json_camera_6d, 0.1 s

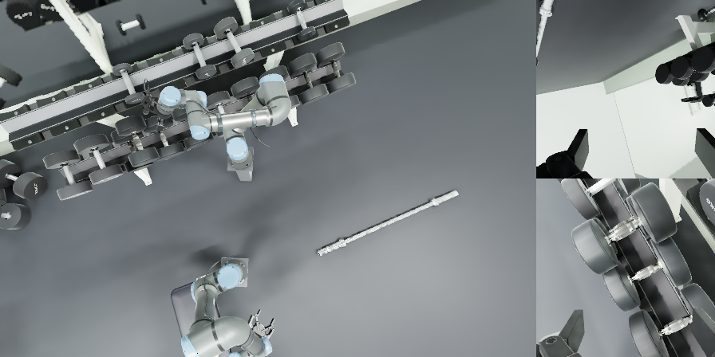R -547 -298 1440, -49 15 86, 5 -98 19, 88. L -5 749 1579, 49 -76 44, -80 -59 -13, 88. Camera 2266, 0 -21 -98
{"right": {"position": [-0.547, -0.298, 1.440], "rotation": [-0.873, -0.138, -0.468, 0.050, -0.980, 0.195], "gripper": 0.088}, "left": {"position": [-0.005, 0.749, 1.579], "rotation": [-0.356, 0.286, 0.890, -0.798, -0.588, -0.131], "gripper": 0.088}}

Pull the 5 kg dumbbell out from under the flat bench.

{"right": {"position": [-0.547, -0.298, 1.440], "rotation": [-0.873, -0.138, -0.468, 0.050, -0.980, 0.195], "gripper": 0.088}, "left": {"position": [-0.022, 0.763, 1.619], "rotation": [-0.344, 0.400, 0.849, -0.855, -0.507, -0.107], "gripper": 0.088}}
